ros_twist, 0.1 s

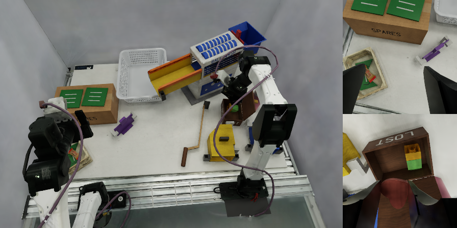R 378 -311 146, 13 27 -95, 90 -43 0, 37. L 212 335 304, 90 14 -42, 15 -99 -1, 82. Camera -141 10 932, 51 -3 -86, -7 -100 -1

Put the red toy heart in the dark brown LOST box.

right_twist: {linear: {x: 0.001, y: -0.016, z: -0.027}, angular: {x: 0.02, y: 0.06, z: 0.04}}
right_gripper: {position: 0.031}
left_twist: {linear: {x: 0.000, y: 0.000, z: 0.000}, angular: {x: 0.00, y: 0.00, z: 0.00}}
left_gripper: {position: 0.083}
